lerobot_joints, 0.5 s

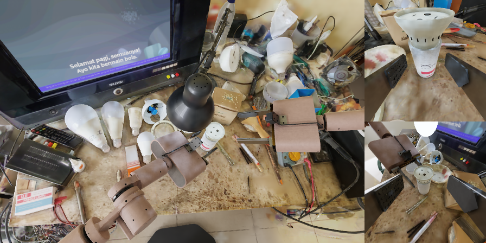R joints -66 59 71 -94 84 72 -56, 479 -151 166, 24 81 -54, 96 -27 2, 77. L joints -99 -93 146 -89 -11 33 6, 480 -61 64, 45 -77 -45, -86 -50 1, 71. Camera 263 118 683, 43 -16 -89, -13 -99 11
{"right_j1.pos": -65.5, "right_j2.pos": 58.7, "right_j3.pos": 71.4, "right_j4.pos": -94.4, "right_j5.pos": 83.7, "right_j6.pos": 72.1, "right_j7.pos": -56.3, "right_grip.pos": 94, "left_j1.pos": -98.6, "left_j2.pos": -92.9, "left_j3.pos": 146.0, "left_j4.pos": -89.2, "left_j5.pos": -11.4, "left_j6.pos": 33.2, "left_j7.pos": 6.1, "left_grip.pos": 86}

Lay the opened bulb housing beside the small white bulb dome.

{"right_j1.pos": -65.6, "right_j2.pos": 58.7, "right_j3.pos": 71.5, "right_j4.pos": -94.4, "right_j5.pos": 83.7, "right_j6.pos": 72.1, "right_j7.pos": -56.3, "right_grip.pos": 95, "left_j1.pos": -96.1, "left_j2.pos": -88.3, "left_j3.pos": 145.9, "left_j4.pos": -98.8, "left_j5.pos": -10.6, "left_j6.pos": 38.0, "left_j7.pos": 4.5, "left_grip.pos": 87}
